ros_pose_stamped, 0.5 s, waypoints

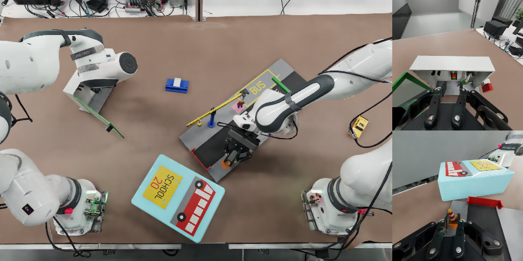R 137 -113 54, -62 46 -64, 60 80 -1, 22. L 472 468 161, 25 66 -71, 93 -36 0, 35. Camera -80 21 1045, 34 1 -94, 0 -100 -1
right_pose: {position: {x: 0.1368, y: -0.1127, z: 0.0536}, orientation: {x: -0.290, y: -0.857, z: -0.131, w: 0.404}}
right_gripper: {position: 0.0224}
left_pose: {position: {x: 0.4723, y: 0.4678, z: 0.1615}, orientation: {x: -0.761, y: -0.523, z: -0.316, w: 0.218}}
left_gripper: {position: 0.0353}

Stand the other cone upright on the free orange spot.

right_pose: {position: {x: 0.1402, y: -0.1098, z: 0.0410}, orientation: {x: -0.291, y: -0.857, z: -0.136, w: 0.403}}
right_gripper: {position: 0.0004}
left_pose: {position: {x: 0.4723, y: 0.4677, z: 0.1615}, orientation: {x: -0.761, y: -0.523, z: -0.316, w: 0.218}}
left_gripper: {position: 0.0357}
